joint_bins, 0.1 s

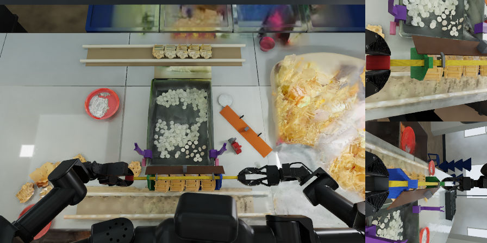R joints -6 -80 56 -97 -48 -42 54, 237 -206 231, -2 96 -26, 100 1 -3, 24. L joints -66 106 -90 -137 26 16 -51, 234 288 238, -1 -48 -88, -100 -1 2, 24. Camera 74 59 1389, 35 0 -94, 0 -100 0

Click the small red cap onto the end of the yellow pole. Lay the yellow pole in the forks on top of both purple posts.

122 131 125 127 125 138 132 0 125 123 132 135 131 129 122 0
